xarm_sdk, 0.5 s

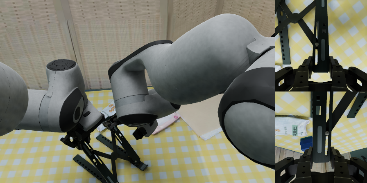R 525 119 175, 41 62 -67, -79 60 8, 27. L 435 210 180, 4 4 -100, -74 67 0, 26. Camera -42 38 798, 76 -4 -65, -9 -100 -4
right.set_servo_cartesian([525.4, 119.1, 175.2, 173.6, 47.5, -132.0])
right.set_gripper_position(267)
left.set_servo_cartesian([435.4, 209.6, 179.8, -180.0, 3.5, -132.0])
left.set_gripper_position(264)

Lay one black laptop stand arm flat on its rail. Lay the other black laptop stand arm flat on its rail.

right.set_servo_cartesian([512.7, 94.5, 188.8, 173.8, 55.1, -131.9])
right.set_gripper_position(3)
left.set_servo_cartesian([416.0, 189.5, 194.5, -179.8, 11.1, -132.0])
left.set_gripper_position(3)
